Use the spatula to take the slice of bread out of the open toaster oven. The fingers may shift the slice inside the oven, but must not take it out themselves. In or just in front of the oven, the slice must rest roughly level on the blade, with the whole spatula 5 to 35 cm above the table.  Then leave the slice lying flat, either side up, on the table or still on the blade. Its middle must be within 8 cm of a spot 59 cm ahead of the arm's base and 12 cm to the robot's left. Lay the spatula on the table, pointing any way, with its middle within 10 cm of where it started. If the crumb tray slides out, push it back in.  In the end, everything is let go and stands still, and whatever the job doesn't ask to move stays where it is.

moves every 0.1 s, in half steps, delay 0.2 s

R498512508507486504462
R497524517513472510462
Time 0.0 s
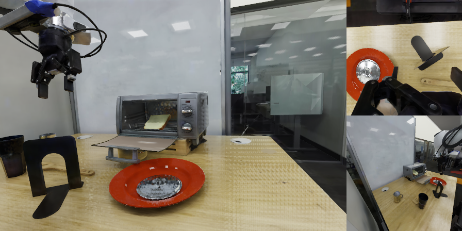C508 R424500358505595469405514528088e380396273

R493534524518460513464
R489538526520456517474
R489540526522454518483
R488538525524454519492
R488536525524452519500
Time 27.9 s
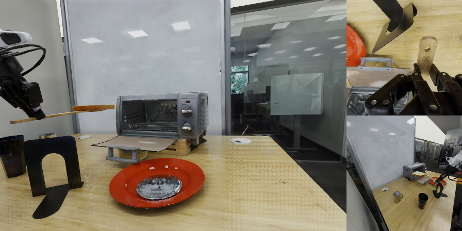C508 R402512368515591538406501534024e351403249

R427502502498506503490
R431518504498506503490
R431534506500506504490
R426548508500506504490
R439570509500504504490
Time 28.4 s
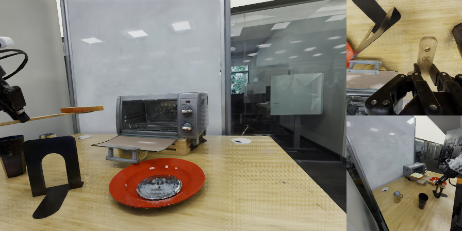C508 R389515369516591538406502535024e348404248

R457588507501504505490
R472598504501506505490
R485606503500506507490
R488610505500506507490
R490608506500504507490
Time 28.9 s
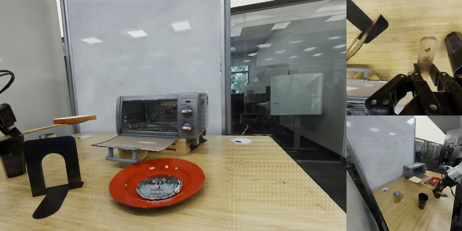C508 R382528370518590540406503535024e351401260

R484608507499504509490
R481602509501504510490
R480594511503504511490e523528648
R479582513504504509490e506534629
R478582510504504509490e489542621
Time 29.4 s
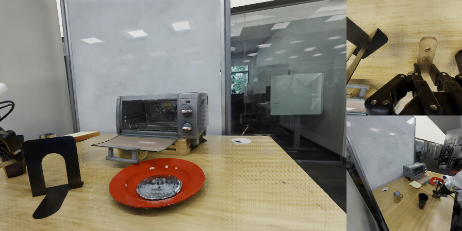C508 R383544370519590539407504536024e357400284

R479582504501504510490e480546613
R484578500500504507490e473550605
R490572497499504506490e465550591
R495562497
R496546502
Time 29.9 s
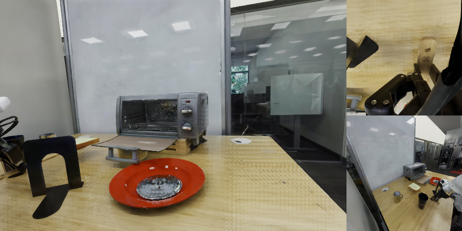C508 R381553370515590541406500535024e357404298

R495536509
R494532510
R495528509
R497522510
R497516510
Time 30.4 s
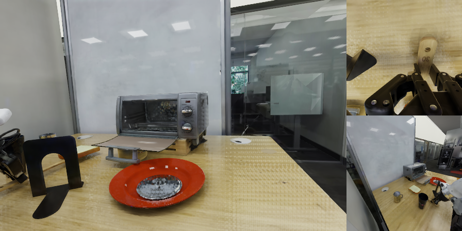C508 R381559370516590540407501536024e353409306

R495510509
R495508509
R493506508
R496506507
R500504504
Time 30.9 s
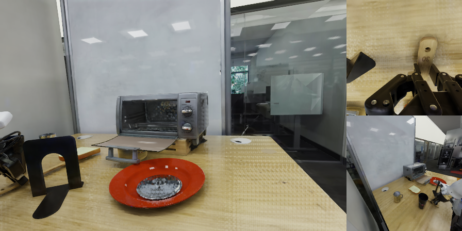C508 R381560370516590540407500536024e352411308

hold
hold
hold
hold
hold
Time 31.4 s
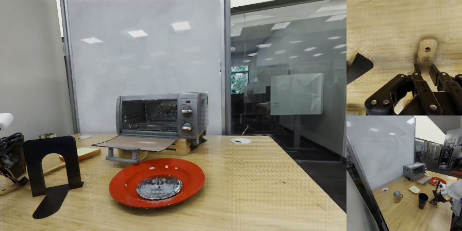C508 R381561371516590540407500537024e351412309

R498498499500500500526
R498498499500500500526
R498498499500500500526
R498498499500500500519
R498498499500500500510
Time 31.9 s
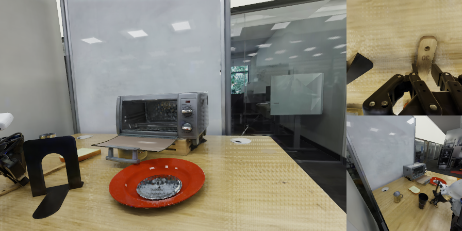C508 R381561371516590540407500537040e351412309

hold
hold
hold
hold
hold
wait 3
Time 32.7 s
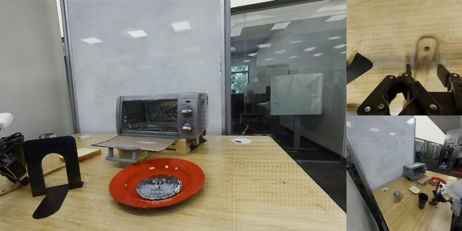C508 R380561371516590540407500537050e351411307

R503456499
R503414499
R498376492
R483358478492498507500e565410278
R474398466488496509500e558432318
R477428461487496511500e547452356
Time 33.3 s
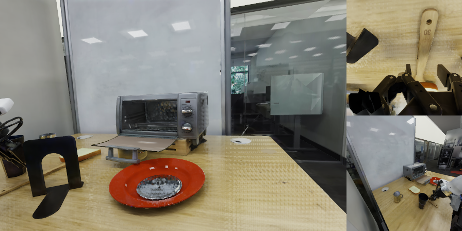C508 R383547376521587545408502539050e352405296

R478446466488496509500e537466385
R479460472490496508500e531474411
R481474477490496508500e526482436
R485486482493496505500e519490460
R492498486494496503500
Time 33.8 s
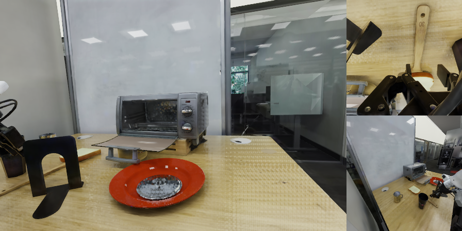C508 R381538373518589543408500539050e357399281

R500506488493496500500
R504508489494496499500
R505508491494498499500
R507506492494498499500
R505504496
